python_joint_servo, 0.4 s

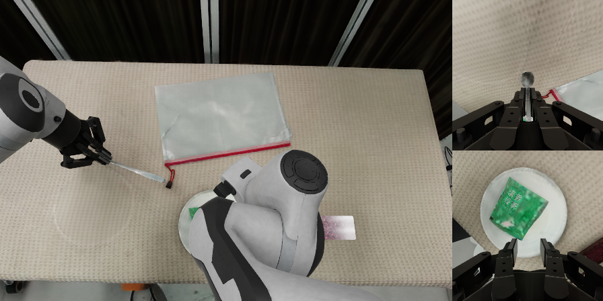R joints -10 -14 43 -163 44 148 -95, 301 -55 105, -7 21 -97, 68 -70 -20, 31. L joints -1 8 12 -137 -29 126 -83, 439 261 118, -16 -41 -90, 94 -35 -1, 6. Camera 188 -16 860, 35 -1 -94, 3 -100 2
right.servo_j([-0.170, -0.244, 0.748, -2.839, 0.774, 2.576, -1.665])
right.gripper.move(0.031)
left.servo_j([-0.018, 0.134, 0.206, -2.387, -0.513, 2.195, -1.442])
left.gripper.move(0.006)

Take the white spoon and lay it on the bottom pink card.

right.servo_j([-0.137, -0.362, 0.697, -2.848, 0.740, 2.506, -1.791])
right.gripper.move(0.032)
left.servo_j([-0.096, 0.046, 0.136, -2.498, -0.559, 2.294, -1.561])
left.gripper.move(0.000)
